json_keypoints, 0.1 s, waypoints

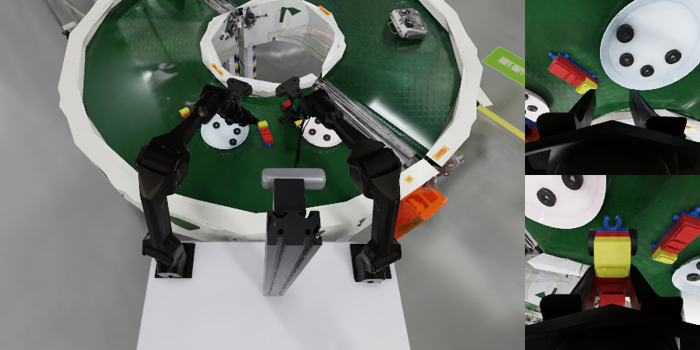R 488 -69 119, 52 16 -84, -53 83 -17, 31. L 455 115 111, 41 -16 -90, 37 93 1, 41. Camera -191 30 936, 47 0 -88, 3 -100 1
{"right": {"points": [424.9, -88.3, 219.2, 501.2, -90.0, 123.1, 474.0, -47.7, 114.3]}, "left": {"points": [405.7, 134.2, 219.0, 466.3, 143.4, 111.5, 443.6, 86.6, 111.1]}}

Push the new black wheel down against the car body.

{"right": {"points": [442.4, -82.2, 203.0, 489.1, -88.5, 91.2, 476.8, -55.3, 89.8]}, "left": {"points": [405.1, 134.4, 219.1, 466.1, 143.6, 111.7, 443.8, 86.2, 111.7]}}
